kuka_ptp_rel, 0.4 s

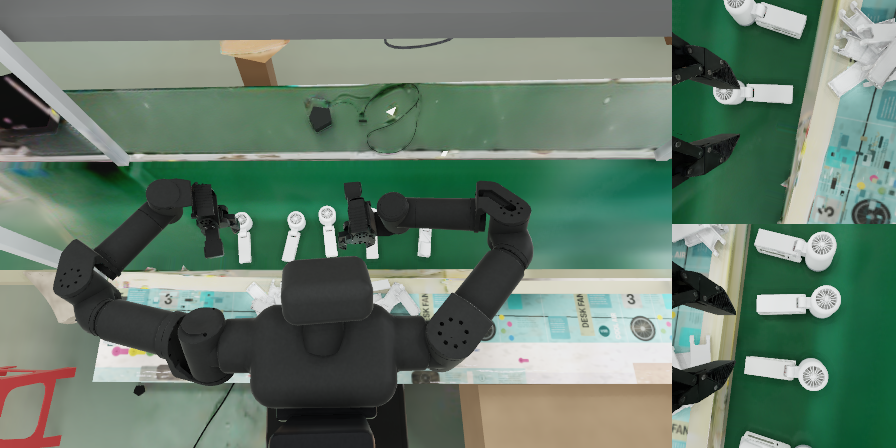R joints -83 -43 104 -121 -158 14 -74, 311 -82 130, 0 1 -100, 11 -99 -1, 61. L joints 121 107 110 -108 -29 -44 -77, 351 333 138, 2 8 -100, -19 98 7, 62. Camera -36 -31 1323, 33 1 -94, 0 -100 -1

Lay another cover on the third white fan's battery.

R: PTP_REL {A1 -2.95, A2 -0.26, A3 2.94, A4 -0.74, A5 -0.85, A6 -0.57, A7 1.72}
R: GRIP(62.2)
L: GRIP(62.9)
